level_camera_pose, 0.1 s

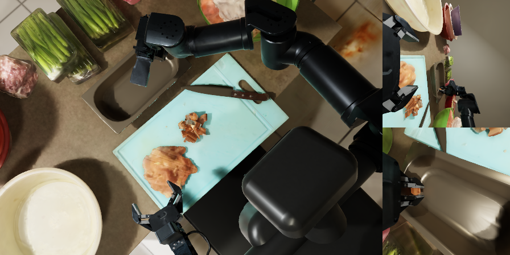R -114 972 397, 4 99 14, -96 0 28, 20. L -120 873 -38, -53 24 81, 84 1 55, 107. Camera 1012, 0 99 16, 100 0 0
R472743349504599514404500528020 L470718240447524581584501555107

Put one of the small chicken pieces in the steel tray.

R472745349504599514404500527015
